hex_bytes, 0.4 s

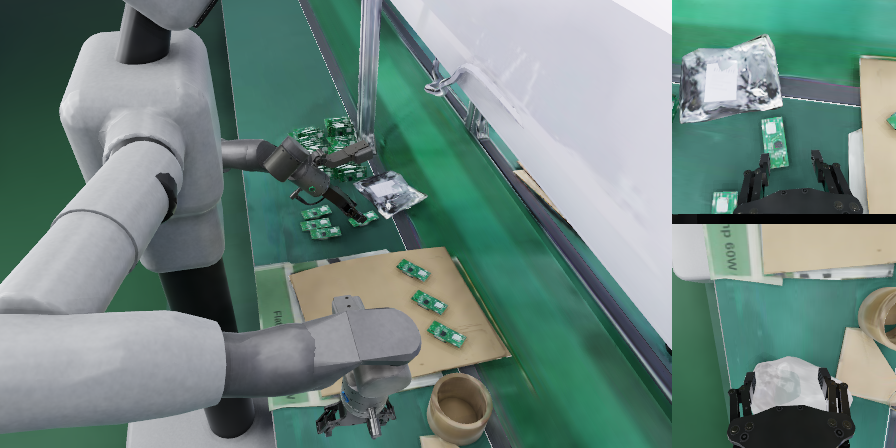R 27 727 374, -4 98 20, 98 0 20, 72. L 48 810 941, 60 76 26, 41 -1 -91, 48. Camera 869, 0 67 74, 100 0 0

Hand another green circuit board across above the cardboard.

8008008008008008000007CD77284386D8117AE54B
